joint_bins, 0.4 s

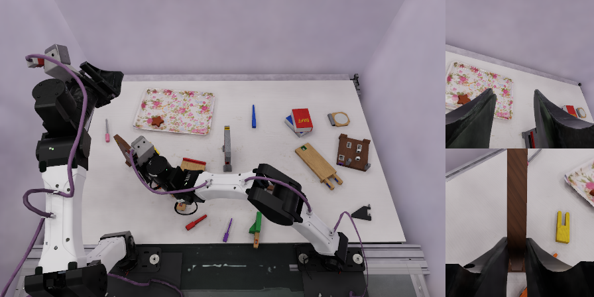R joints 70 132 97 21 20 6, 274 285 121, 64 73 -24, 75 -66 1, 14. L joints 8 60 74 -16 15 -30, 346 295 425, 99 -12 -3, -9 -85 52, 44. Camera -189 24 952, 53 -1 -85, 0 -100 0

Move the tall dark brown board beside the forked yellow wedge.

128 130 125 134 127 128 0 128 128 128 128 128 128 126
